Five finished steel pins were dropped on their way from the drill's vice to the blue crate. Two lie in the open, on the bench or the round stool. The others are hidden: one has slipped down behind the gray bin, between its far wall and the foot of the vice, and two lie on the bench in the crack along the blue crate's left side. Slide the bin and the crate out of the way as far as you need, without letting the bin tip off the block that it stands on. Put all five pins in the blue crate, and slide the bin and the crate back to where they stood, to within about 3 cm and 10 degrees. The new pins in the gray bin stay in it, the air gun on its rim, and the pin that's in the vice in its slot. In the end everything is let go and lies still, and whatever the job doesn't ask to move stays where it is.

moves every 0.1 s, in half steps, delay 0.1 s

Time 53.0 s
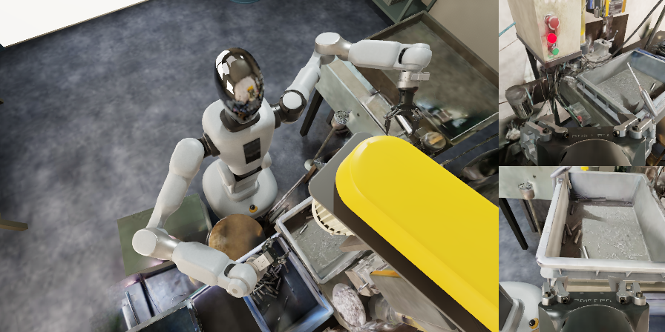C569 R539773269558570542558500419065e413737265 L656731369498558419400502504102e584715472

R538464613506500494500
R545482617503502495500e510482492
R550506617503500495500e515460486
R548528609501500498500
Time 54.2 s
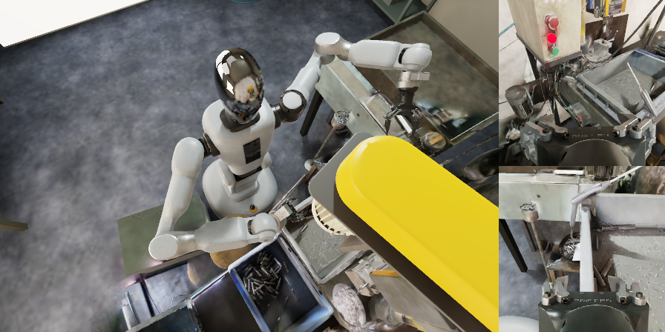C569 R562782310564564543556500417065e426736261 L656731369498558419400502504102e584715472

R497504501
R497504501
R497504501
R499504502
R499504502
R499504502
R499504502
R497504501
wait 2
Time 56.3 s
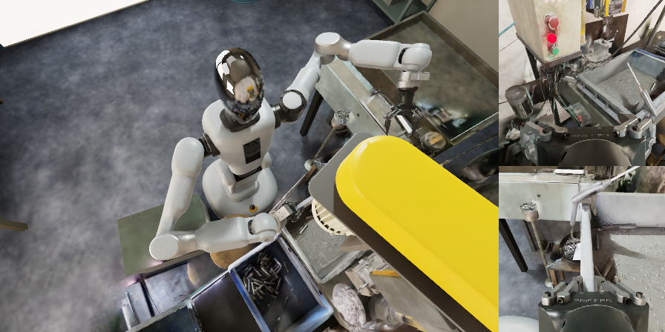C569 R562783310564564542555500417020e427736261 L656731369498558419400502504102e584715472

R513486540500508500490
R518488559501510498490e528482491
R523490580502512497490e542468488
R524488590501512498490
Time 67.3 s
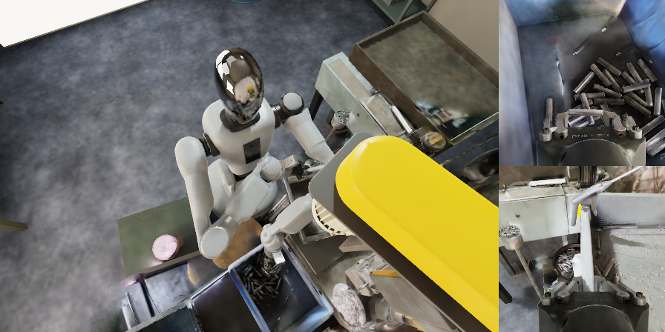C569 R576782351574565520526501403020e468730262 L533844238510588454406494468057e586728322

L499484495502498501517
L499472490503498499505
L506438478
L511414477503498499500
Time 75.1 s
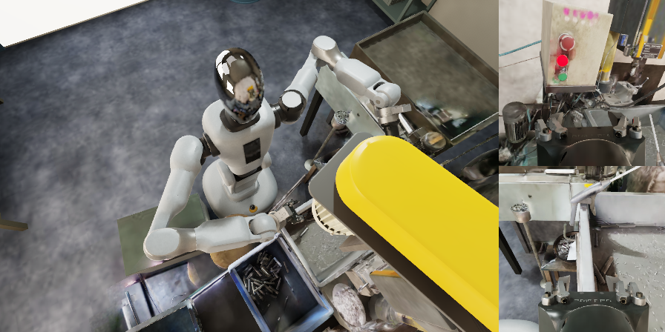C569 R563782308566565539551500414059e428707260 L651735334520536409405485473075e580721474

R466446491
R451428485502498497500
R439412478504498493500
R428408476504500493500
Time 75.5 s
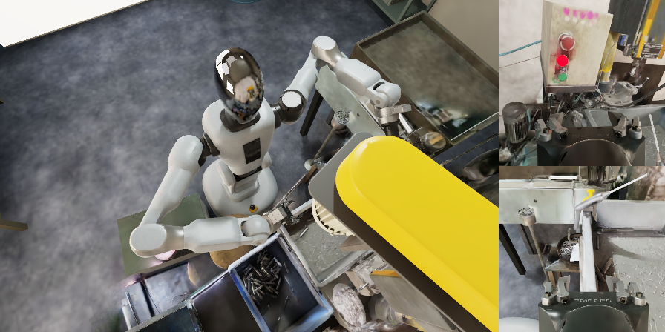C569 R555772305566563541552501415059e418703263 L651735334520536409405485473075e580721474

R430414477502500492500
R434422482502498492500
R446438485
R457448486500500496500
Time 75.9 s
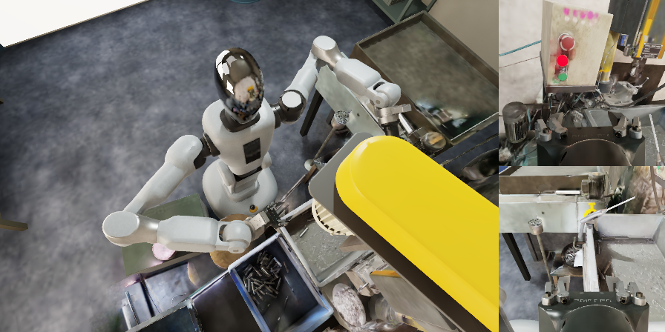C569 R541756300568559543552501414059e400701271 L651735334520536409405485473075e580721474

R468462495
R476474498
R489486503
R497494505
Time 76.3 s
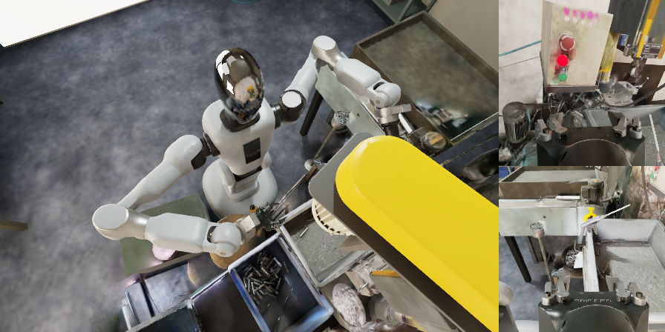C569 R535749297570558542551501414059e393701276 L651735334520536409405485473075e580721474

R499498506
R499498506
R499498506
R499498506
R499498506
R500500504
hold
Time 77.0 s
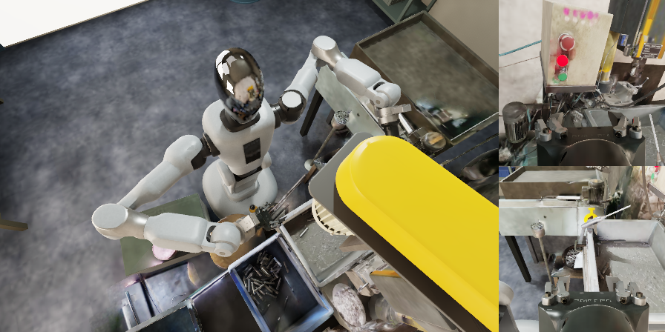C569 R535749297570558542552501414059e393701276 L651735334520536409405485473075e580721474

hold
hold
hold
hold
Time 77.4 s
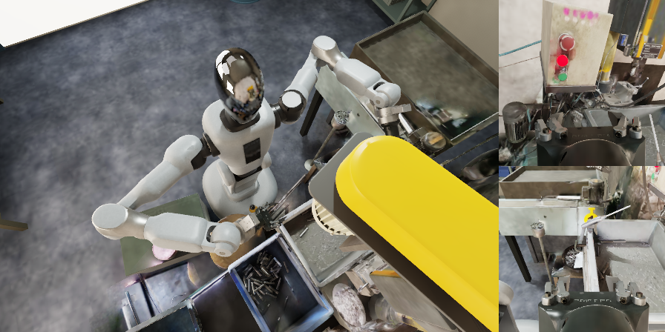C569 R534749297570558542552501414059e393701276 L651735334520536409405485473075e580721474

hold
hold
hold
hold
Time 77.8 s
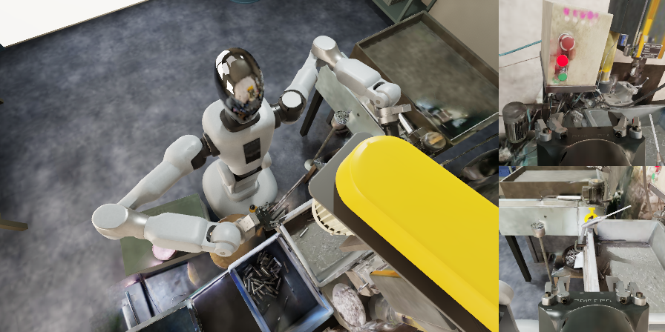C569 R535749298569558543552501415059e393701276 L651735334520536409405485473075e580721474

hold
hold
hold
hold
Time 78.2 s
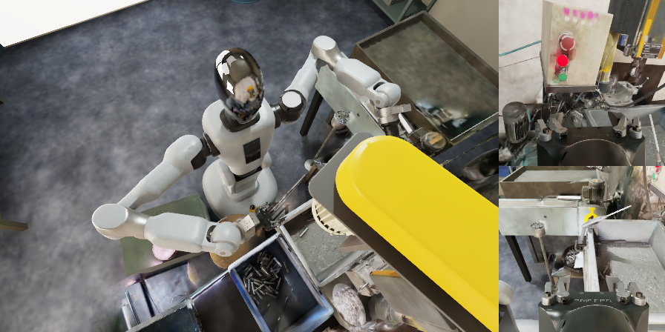C569 R535749298569558543552501415059e393701276 L651735334520536409405485473075e580721474

done
